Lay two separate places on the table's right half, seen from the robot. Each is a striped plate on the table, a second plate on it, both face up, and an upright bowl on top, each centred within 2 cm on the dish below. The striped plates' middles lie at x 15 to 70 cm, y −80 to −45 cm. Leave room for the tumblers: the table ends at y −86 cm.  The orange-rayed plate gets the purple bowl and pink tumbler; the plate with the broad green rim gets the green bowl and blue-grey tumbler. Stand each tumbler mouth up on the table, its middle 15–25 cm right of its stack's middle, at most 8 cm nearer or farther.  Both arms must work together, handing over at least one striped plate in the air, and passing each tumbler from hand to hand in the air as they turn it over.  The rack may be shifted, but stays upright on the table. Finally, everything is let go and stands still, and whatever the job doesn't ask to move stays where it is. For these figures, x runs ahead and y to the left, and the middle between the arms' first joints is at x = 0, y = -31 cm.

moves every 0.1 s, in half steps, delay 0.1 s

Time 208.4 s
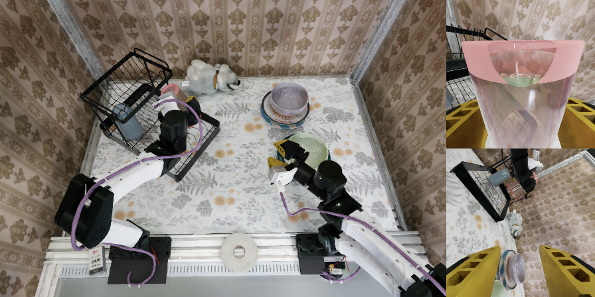C560 R532680351430508571518406529056 L462675396497518598592462509075

R459492488545486475500 L569448461491550454490
R467490489538488480500 L573450461490548451490
R474492490532492484500 L575454458488548450490
R487498494521496488500 L576458456485546451490
R492502494513498491500 L574458455483546450490
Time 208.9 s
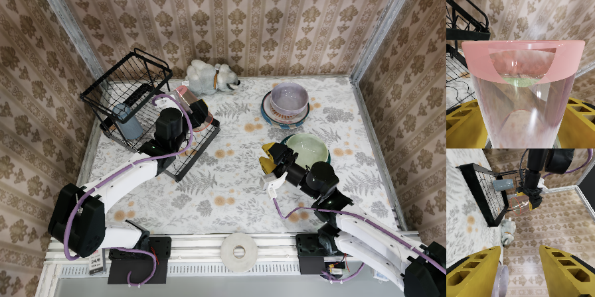C560 R524679349424502564504400509056 L473675391528528592580441493075

R499506497508502493500 L574454455484544449490
R499508497504502495500 L574452455484544449490
R499510497 L574454455483544450490
R499512497 L574456455483546450490
R499512497 L575460458483546452490
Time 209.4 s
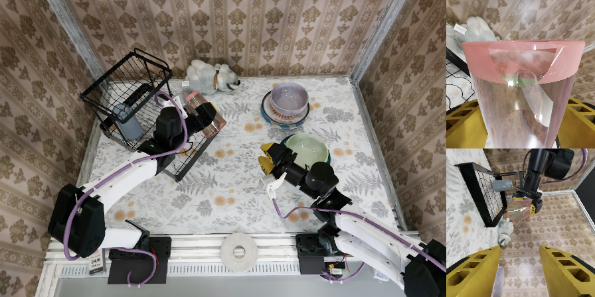C560 R524678349423501564504400506056 L483675386551530581563424488075

R499514497501502494500 L577466458481546451490
R500514500501502494500 L579462459483546450490
R500514500501502494500 L579452459487546448490
R500514500501502494500 L577444458490546447490
R501512498 L578444457490546447490
